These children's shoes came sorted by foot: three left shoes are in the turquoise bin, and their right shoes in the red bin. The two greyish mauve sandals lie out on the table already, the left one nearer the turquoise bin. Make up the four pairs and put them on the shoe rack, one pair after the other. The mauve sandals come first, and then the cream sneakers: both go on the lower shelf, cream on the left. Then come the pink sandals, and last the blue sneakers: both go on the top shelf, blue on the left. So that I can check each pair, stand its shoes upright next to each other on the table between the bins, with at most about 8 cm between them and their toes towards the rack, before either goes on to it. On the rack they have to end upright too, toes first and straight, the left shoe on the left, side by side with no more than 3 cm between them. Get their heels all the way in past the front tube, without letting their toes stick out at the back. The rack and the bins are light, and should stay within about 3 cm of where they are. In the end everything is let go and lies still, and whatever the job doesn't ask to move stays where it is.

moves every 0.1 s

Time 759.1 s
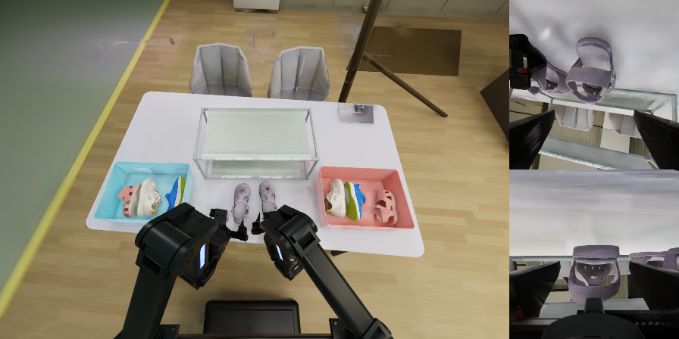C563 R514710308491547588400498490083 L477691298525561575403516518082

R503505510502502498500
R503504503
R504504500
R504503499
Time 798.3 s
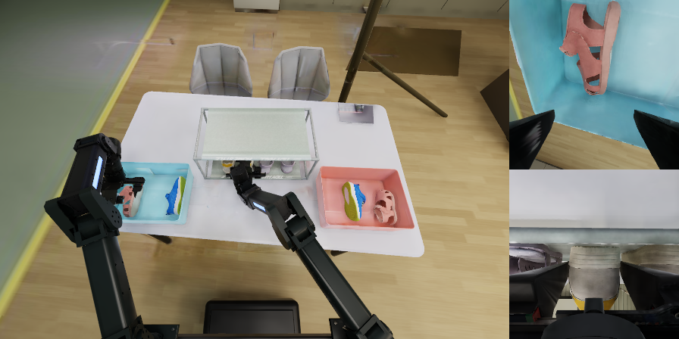C563 R488708364500551586400501500059 L373682315479592468596525509083

hold
hold
hold
R501500500500500500520
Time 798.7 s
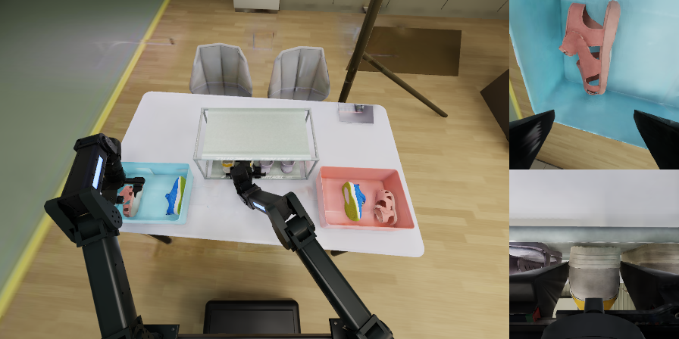C563 R488708365500551586400500500060 L373683315479592468596525509083

R501500500500500500520
R502500497500500500516
R503502494
R502499484
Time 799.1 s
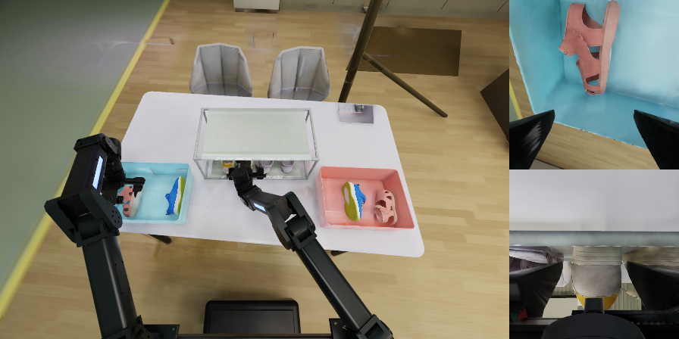C563 R489709364500551586400500500077 L373683315479592468596525508083

R500494476
R501491466
R503490460
R520486459500502499500
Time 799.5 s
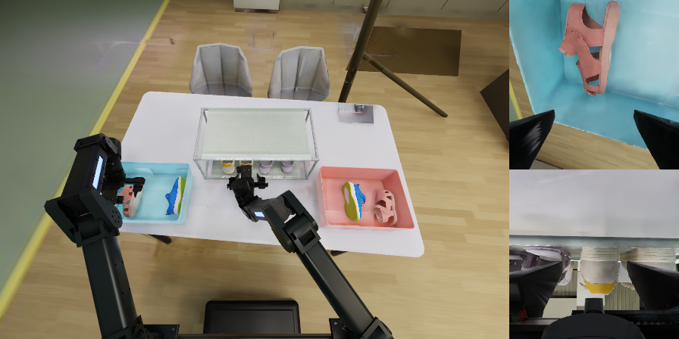C563 R491706349500552586400502499077 L373683315479592468596525508083

R534483460499504497500
R552478470496505493500
R563477479493506490500
R568477487491505490500
